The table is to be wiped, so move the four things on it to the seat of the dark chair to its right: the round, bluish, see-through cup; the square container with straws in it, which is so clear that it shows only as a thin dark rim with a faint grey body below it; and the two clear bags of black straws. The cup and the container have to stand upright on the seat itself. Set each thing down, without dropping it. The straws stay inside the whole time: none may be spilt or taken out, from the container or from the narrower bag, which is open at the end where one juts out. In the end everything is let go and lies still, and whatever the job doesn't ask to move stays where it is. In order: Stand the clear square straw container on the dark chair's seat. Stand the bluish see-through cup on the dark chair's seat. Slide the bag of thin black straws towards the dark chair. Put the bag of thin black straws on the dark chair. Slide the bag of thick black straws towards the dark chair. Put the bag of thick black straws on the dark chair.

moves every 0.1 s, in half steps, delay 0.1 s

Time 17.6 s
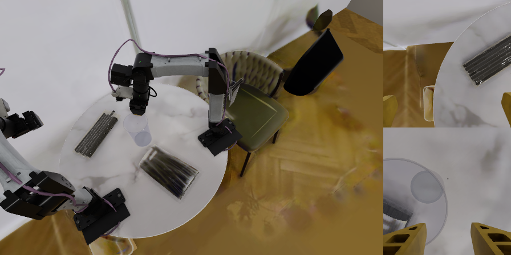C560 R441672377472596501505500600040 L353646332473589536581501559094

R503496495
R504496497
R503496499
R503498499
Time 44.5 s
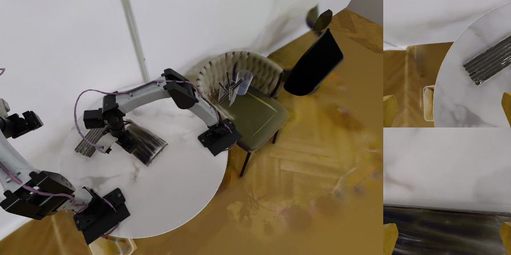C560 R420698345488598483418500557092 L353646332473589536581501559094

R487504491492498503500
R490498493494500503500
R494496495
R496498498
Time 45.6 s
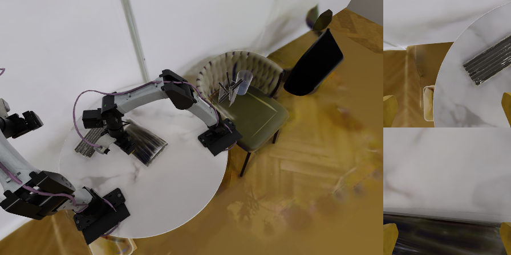C560 R418699343487597478417502556092 L353646332473589536581501559094

R494572472
R499570484
R504582497
R500586500
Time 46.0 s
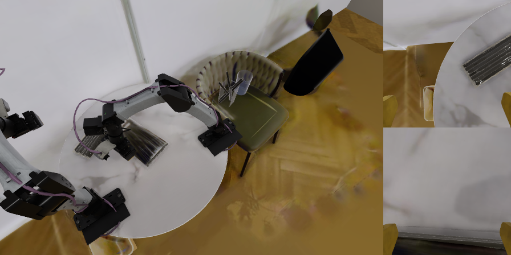C560 R417706339487597477419503558092 L353646332473589536581501559094

R501568498
R511550513
R519528528
R536514548
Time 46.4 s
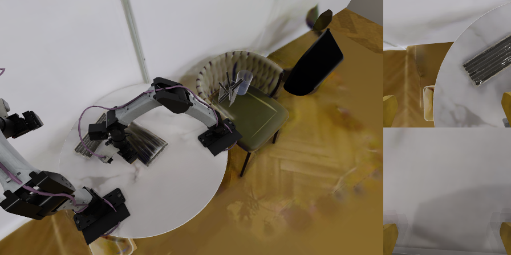C560 R418716340488597478419503558092 L353646332473589536581501559094

R542496562
R553496577
R556496579
R559496573
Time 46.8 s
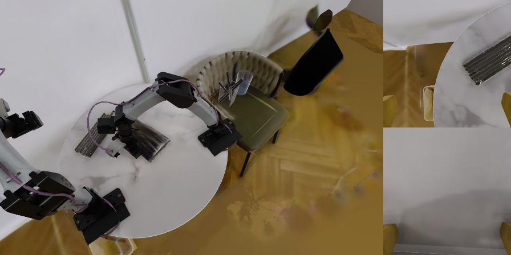C560 R423717348486597478420502560092 L353646332473589536581501559094

R560496567
R561496565503494499500
R561496565503494499500
R563496566501494498500
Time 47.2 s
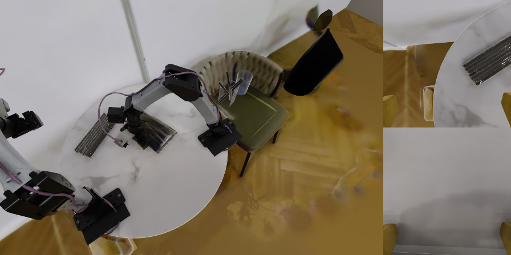C560 R430718360486597479421502561092 L353646332473589536581501559094

R563496564501494498500
R563496564501494498500
R563496562500492500500
R564496560500494500500
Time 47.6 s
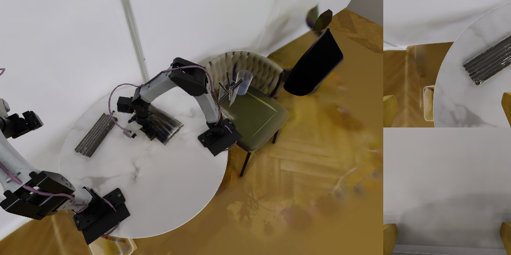C560 R438717371486597479421502561092 L353646332473589536581501559094

R564496560
R561496561501498498500
R558496562501502498500
R558494562501506498500
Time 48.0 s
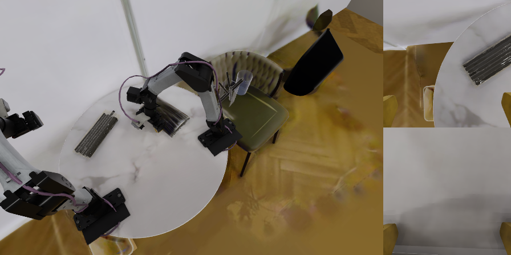C560 R445717383484597479422501563092 L353646332473589536581501559094

R561496561501510498500
R562494559499514497500
R561496556499516497500
R559496555499518497500
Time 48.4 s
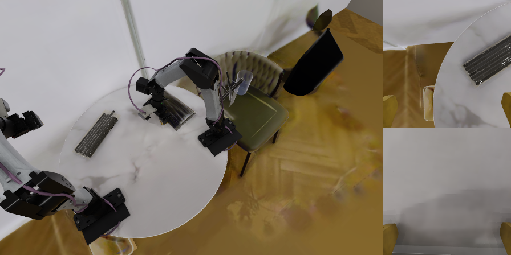C560 R452717395482597481429501570092 L353646332473589536581501559094

R561496552499518497500
R562496550499518497500
R563496548499518497500
R564496542499516497500
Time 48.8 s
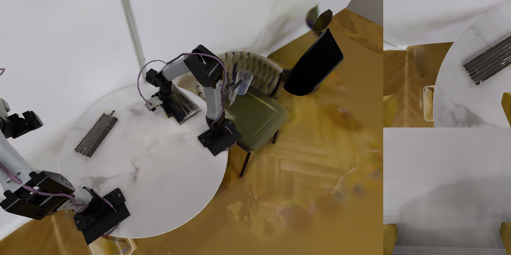C560 R459717407480597484439500579092 L353646332473589536581501559094

R560496531497512496500
R547496513497506496500
R543496504497502496500
R541496499497500496500
